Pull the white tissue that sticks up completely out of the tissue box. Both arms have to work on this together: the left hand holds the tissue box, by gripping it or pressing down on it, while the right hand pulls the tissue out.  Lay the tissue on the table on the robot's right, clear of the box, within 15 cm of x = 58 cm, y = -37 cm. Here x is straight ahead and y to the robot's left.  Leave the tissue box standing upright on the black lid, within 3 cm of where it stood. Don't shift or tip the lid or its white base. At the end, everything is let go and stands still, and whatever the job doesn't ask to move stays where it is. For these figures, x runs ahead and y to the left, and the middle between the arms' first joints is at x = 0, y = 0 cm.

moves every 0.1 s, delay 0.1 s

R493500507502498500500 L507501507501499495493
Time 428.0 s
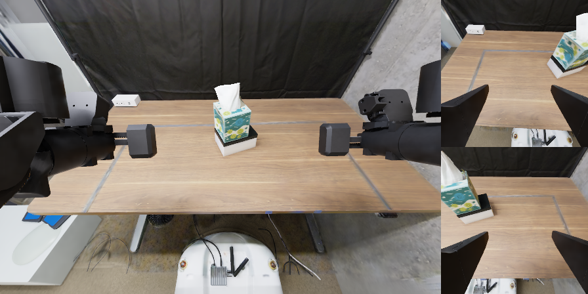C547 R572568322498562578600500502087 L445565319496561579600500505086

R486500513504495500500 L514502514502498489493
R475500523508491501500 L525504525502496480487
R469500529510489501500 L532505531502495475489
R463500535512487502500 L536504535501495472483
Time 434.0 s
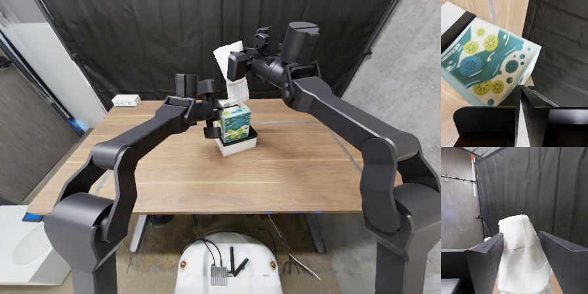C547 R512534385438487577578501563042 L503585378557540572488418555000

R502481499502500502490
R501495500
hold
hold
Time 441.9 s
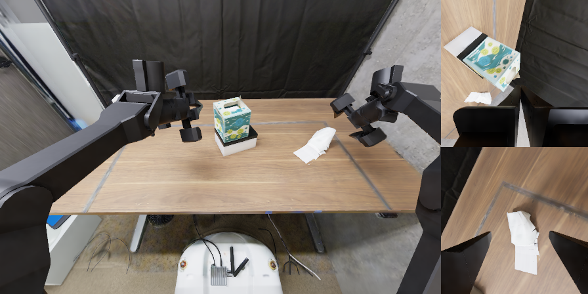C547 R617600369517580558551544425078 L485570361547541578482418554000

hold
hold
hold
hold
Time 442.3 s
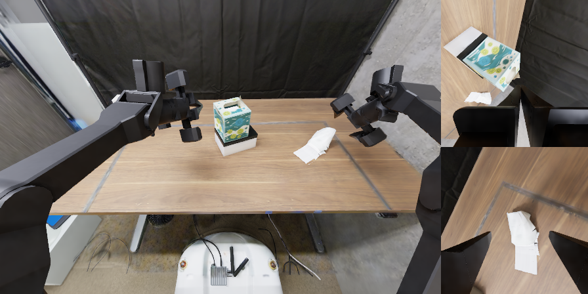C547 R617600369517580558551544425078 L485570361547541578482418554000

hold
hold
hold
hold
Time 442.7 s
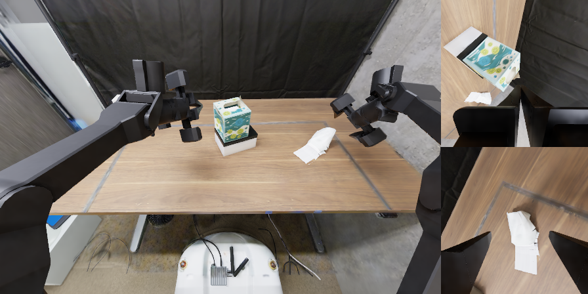C547 R617600369517580558551543425078 L485570361547541578482418554000

hold
hold
hold
hold
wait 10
done
